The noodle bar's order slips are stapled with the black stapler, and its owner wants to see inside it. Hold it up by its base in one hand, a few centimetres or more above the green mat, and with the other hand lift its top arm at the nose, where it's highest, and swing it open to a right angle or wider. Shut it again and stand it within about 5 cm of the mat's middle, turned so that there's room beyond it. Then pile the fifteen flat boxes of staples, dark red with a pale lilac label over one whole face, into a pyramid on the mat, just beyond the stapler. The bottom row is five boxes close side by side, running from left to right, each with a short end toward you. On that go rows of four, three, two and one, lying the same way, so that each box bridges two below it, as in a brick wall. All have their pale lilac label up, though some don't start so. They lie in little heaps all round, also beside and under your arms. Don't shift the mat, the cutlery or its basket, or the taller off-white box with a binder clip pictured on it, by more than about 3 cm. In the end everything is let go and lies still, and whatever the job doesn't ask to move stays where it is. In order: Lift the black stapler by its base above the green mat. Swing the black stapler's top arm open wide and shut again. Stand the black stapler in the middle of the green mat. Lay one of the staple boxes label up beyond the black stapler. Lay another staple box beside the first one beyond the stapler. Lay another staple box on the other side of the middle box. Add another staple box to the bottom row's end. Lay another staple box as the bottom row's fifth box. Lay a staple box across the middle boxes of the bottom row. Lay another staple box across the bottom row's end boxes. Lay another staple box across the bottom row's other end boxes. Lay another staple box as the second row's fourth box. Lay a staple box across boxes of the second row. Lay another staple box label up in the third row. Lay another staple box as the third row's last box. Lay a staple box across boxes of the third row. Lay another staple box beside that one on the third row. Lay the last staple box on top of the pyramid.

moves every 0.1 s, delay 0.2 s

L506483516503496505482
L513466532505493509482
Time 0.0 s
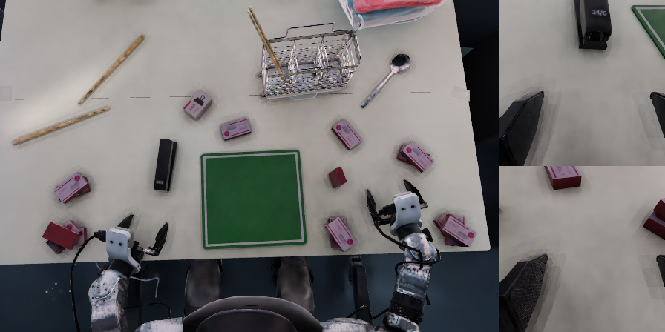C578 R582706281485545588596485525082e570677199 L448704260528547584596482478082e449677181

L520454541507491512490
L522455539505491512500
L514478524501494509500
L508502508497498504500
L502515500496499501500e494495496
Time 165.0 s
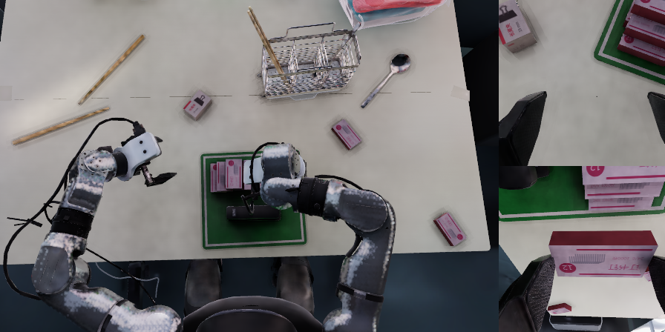C578 R527689280529596500499500600067e545635259 L461691293564571530542500409078e429648234

R473492511501499501490
R469491511
R475491511e471491495
R480492510502499500490e473490494
R487494505
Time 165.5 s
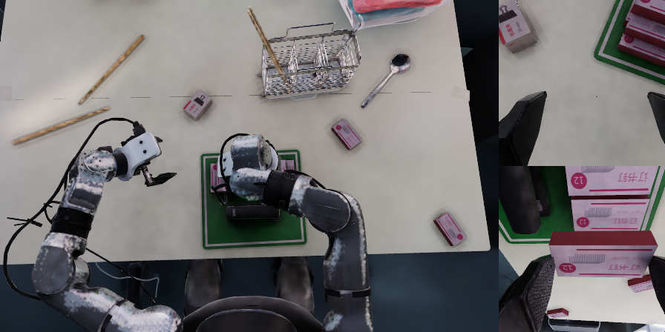C578 R515688283529596500497501600067e533634259 L461691293564571530542500409078e429648234

R495500504
R498503503
R497505502
R497505502
R497504502e492496498
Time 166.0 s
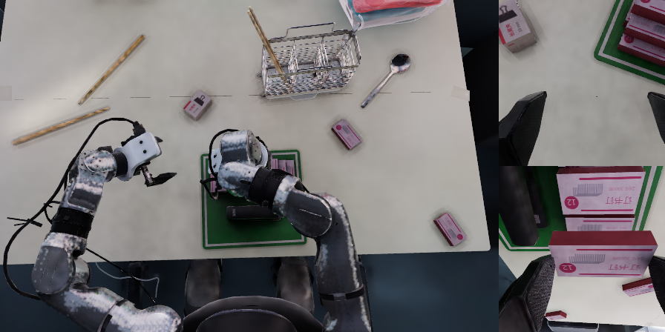C578 R511688284528596499497501600067e527633258 L461691293564571530542500409078e429648234

R498504502e493495498
R498504500
R498501502
R498498502
R498497502
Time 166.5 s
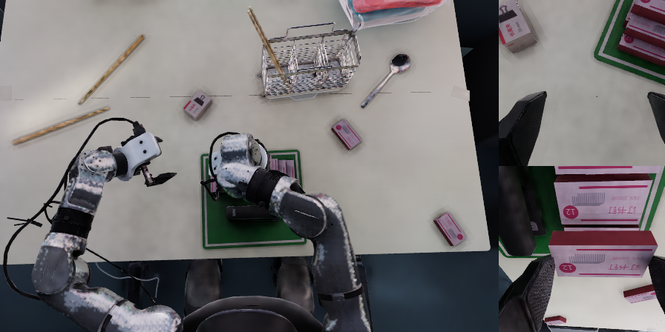C578 R511692284528596500497501600067e526634257 L461691293564571530542500409078e429648234

R498497502
R498497502
R498496502
R498496502
R499497502
R499498501
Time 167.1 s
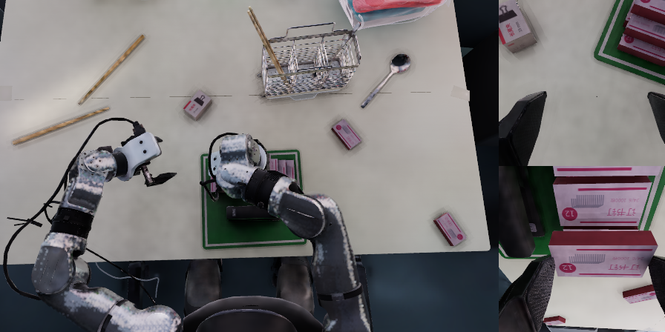C578 R511692284528596500497501600067e525634257 L461691293564571530542500409078e429648234

R499499501
hold
hold
hold
hold
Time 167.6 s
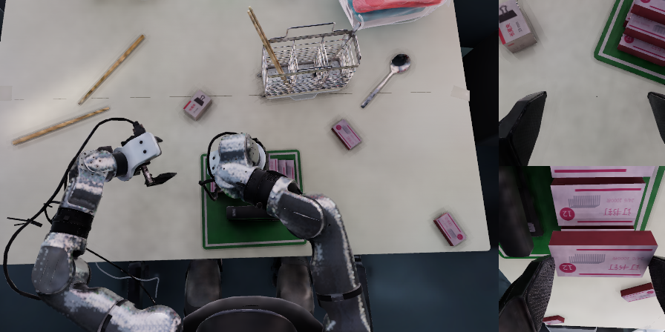C578 R510691285528596501497500600067e525634257 L461691293564571530542500409078e429648234

R501505498500500501490
R501510497500500502490
R501515497
R500517498
R500514499
R499511499
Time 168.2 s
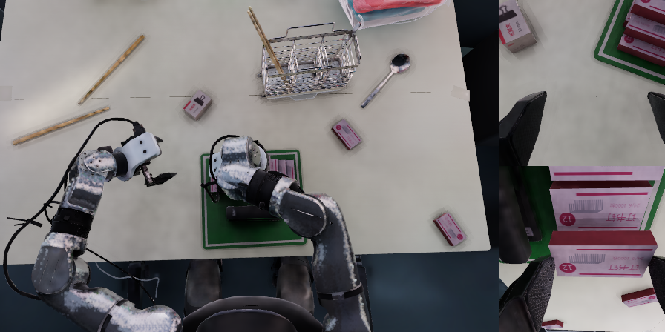C578 R511695285527596502496499600067e526635257 L461691293564571530542500409078e429648234

R499506500
R499503499
R499502500500500501514
R500502499500500501513
R500501499500500501509
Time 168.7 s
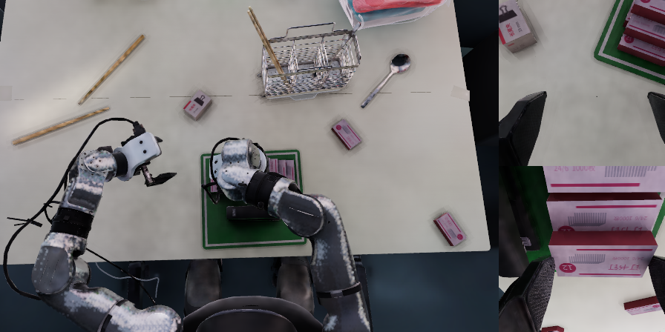C578 R511698284527596501497499600069e525638258 L461691293564571530542500409078e429648234

R501501499
hold
hold
hold
hold
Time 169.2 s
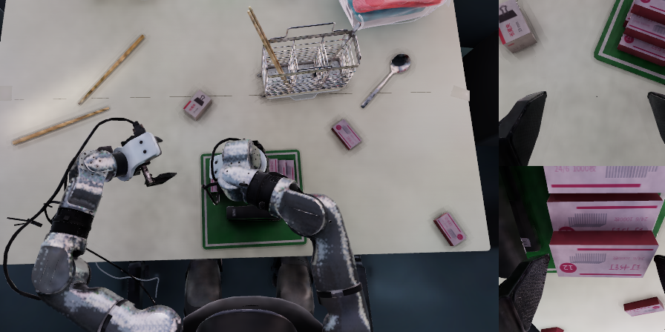C578 R511698284526597502497499600079e526637258 L461691293564571530542500409078e429648234

R500488500
R500475499
R513477506501496497500
R527490511501491494500
R537499516501488493500
R526500513502489494500
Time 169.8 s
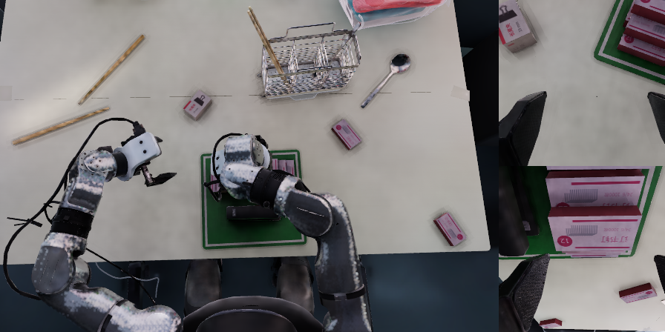C578 R513692286527596503495498600079e528633258 L461691293564571530542500409078e429648234

R526501514502489494500
R529502515502488493500
R539502520503487492500
R526502514502489494500
R526502514502489494500
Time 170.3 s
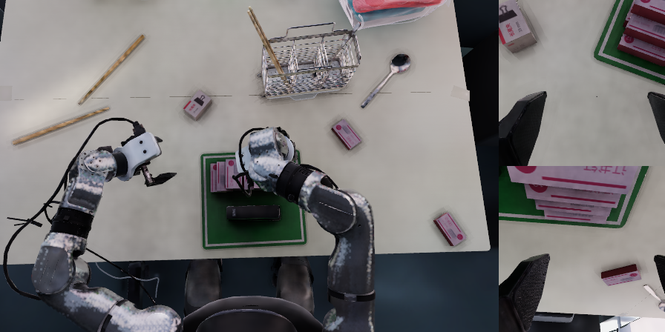C578 R527692292534594509480498598079e537631259 L461691293564571530542500409078e429648234

R530502516502488493500
R539502520503487492500
R526501514502490494500
R526501515502490494500
R530501517503489493500
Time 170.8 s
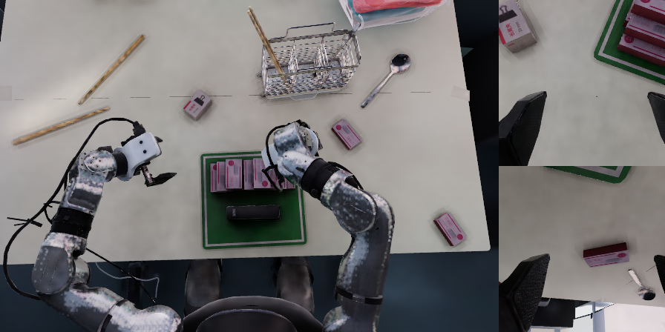C578 R541693298539590517465497594079e545632258 L461691293564571530542500409078e429648234

R539501520503487492500
R528500515502490494500
R526500515502490494500
R526500515502490494500
R529500515502490494500
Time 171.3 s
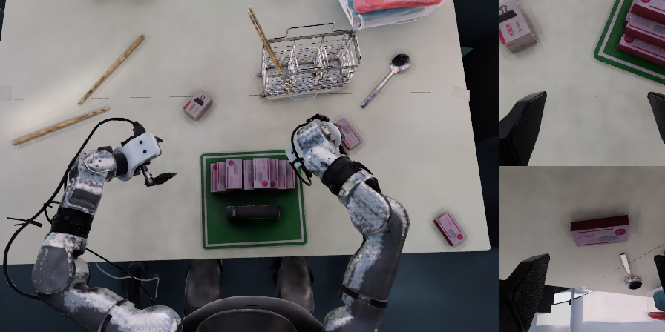C578 R553695305543587526452498587079e550633257 L461691293564571530542500409078e429648234

R525499513502492494500
R520499511502493495500
R513498508501496496500
R508502504501498498500
R504505503
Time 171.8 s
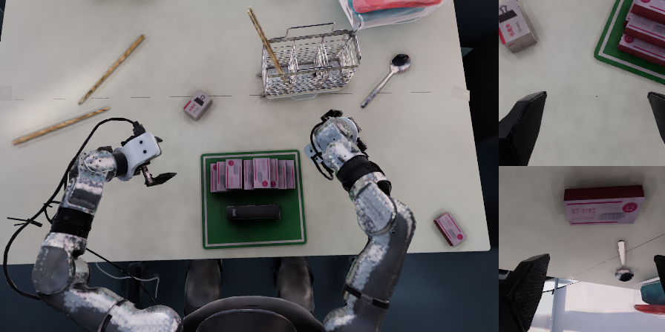C578 R562696310544583533442499581079e553634257 L461691293564571530542500409078e429648234

R501508502
R501507503
R501506503
R502505502
R502504502
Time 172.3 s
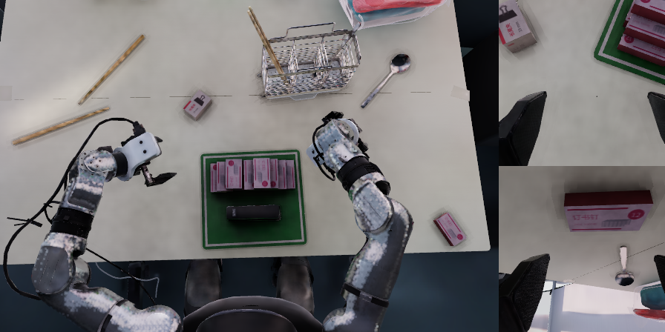C578 R563699310544583533441499581079e553637257 L461691293564571530542500409078e429648234

R501502503
R501500503
R501498503
R501498502
R501498502
